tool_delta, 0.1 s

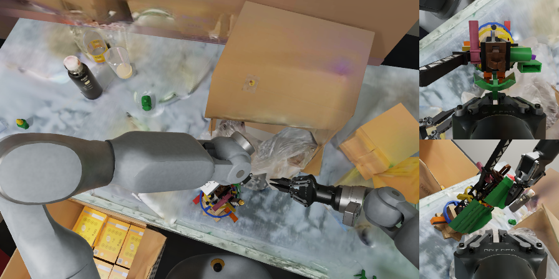R 186 949 213, -87 38 31, -2 -66 75, 11. L 86 924 238, 18 97 15, -66 0 75, 9. Camera 1158, 0 94 34, 100 0 0

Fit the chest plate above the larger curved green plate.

R500500500500500500501 L502501502500500500491
